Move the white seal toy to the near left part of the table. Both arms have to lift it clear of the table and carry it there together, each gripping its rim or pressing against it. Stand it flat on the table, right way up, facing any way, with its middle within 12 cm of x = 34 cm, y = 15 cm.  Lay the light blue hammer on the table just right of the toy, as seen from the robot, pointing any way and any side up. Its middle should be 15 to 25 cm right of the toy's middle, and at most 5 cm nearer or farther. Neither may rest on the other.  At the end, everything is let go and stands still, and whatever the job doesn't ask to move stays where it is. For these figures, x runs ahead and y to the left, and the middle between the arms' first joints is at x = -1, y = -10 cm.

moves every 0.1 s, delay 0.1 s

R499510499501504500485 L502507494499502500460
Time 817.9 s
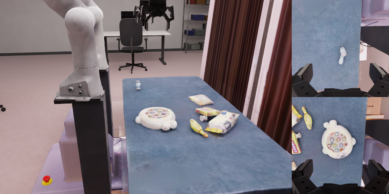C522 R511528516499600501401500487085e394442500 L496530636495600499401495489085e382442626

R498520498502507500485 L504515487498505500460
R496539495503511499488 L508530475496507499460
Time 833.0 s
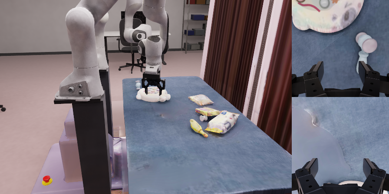C522 R510624562500599512402497522070e495472525 L497618667501600492400501502057e461455659

R511463425495497498500 L466505509508504501500
R509464427494497499500 L481504504506504501500
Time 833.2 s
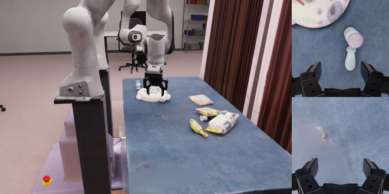C522 R512621551500599510402498522070e495469515 L489619669501600495400501502060e461455659

R509465427494498499500 L490502501504503501500
R509469435494498499500e483480457 L494500502503503501500
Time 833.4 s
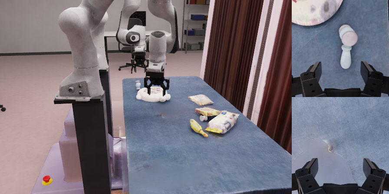C522 R513616541500600508402498521070e495467506 L487620669501600498400501504060e462455658

R507473442494498499500e482481469 L494499504502502501500
R505478456493498499500 L494499504
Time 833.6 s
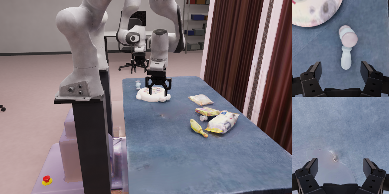C522 R515613532499600507402498521070e493465499 L488620669501600498400501505060e463456658

R504481467493498499500 L494499504
R502485480494498499500 L494499503
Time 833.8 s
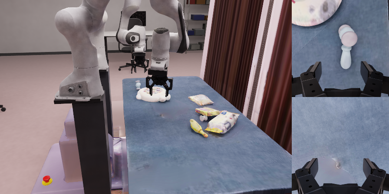C522 R515611526499600505402498521070e492464496 L487620669500600499400500505060e463456658

R502487487495498499500e492490505 L496499501
R502489490496498499500 L497499500
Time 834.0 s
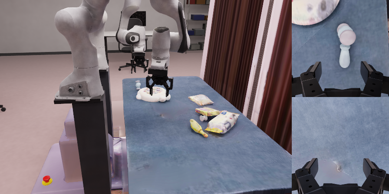C522 R515611524499600503402498521070e492464495 L486620670500600499400500505060e464456657

R503490490496498498500 L498498500
R505491489496499498500
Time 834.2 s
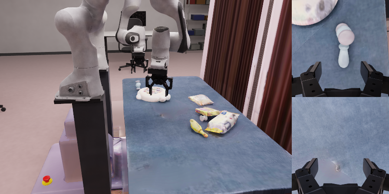C522 R514610525498600503402497521070e491463495 L486620670500600499400500506060e464456657

R505491489496499498500
R504492489497499498500
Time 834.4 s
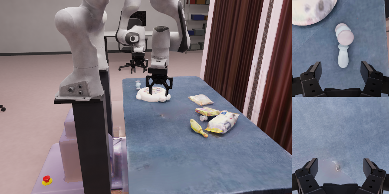C522 R515610524499600503402498520070e491463496 L486620670499600500400500506060e464456657

R502495492
R500497495
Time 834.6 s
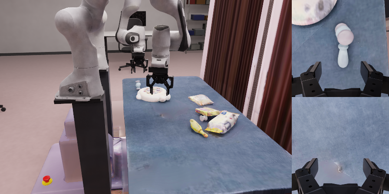C522 R516608523500600501402500520070e490462496 L486620670499600500400499506060e464456657

R497500498
R496501500
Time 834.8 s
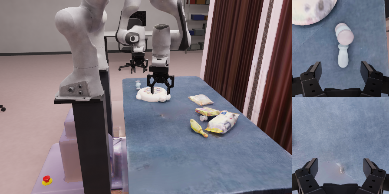C522 R517608522500600500402500520070e489461497 L486620670500600500400500506060e464456657

R497502501
R499502501
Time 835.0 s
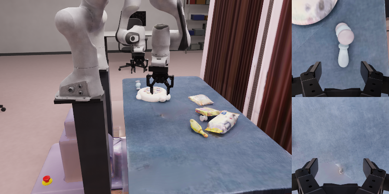C522 R516608522500600500402500519070e489461497 L486620670500600500400500506060e464455657

hold
hold
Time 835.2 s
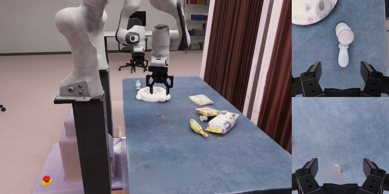C522 R515608522500600500402500519070e489461497 L486620670500600500400500506060e463455657

R501501501
R501501501
R501501501
R501501501
hold
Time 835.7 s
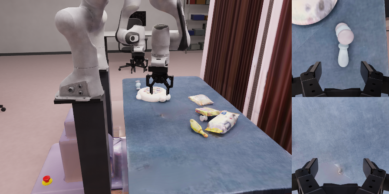C522 R515608522500600500402500519070e489461497 L486620670500600500400500506060e463455657

hold
hold
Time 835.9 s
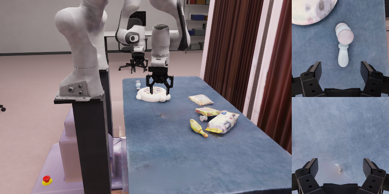C522 R516608522500600500402500519070e489461497 L486620670500600500400500506060e463455657

hold
L500513500
L499526499
L498539499500501500500
L499550500
